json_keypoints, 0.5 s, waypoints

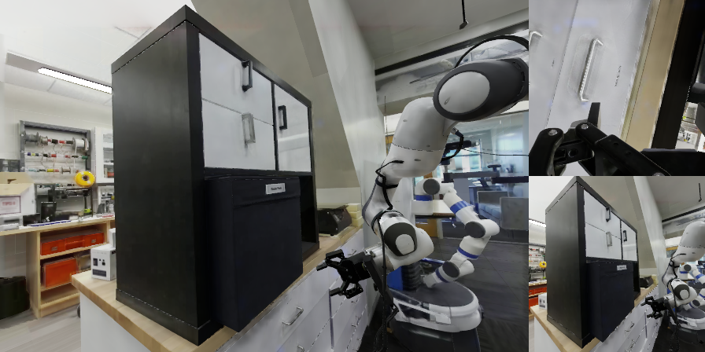R 646 -186 6, 85 32 -41, 35 23 91, 87. Camera 378 523 342, 57 -82 4, -82 -57 -5
{"arm": {"points": [543.9, -225.0, 55.5, 627.2, -198.6, -42.7, 665.1, -174.2, 54.7]}}

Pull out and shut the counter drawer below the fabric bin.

{"arm": {"points": [558.5, -202.8, -56.0, 649.6, -172.0, -145.6, 686.2, -173.7, -44.8]}}
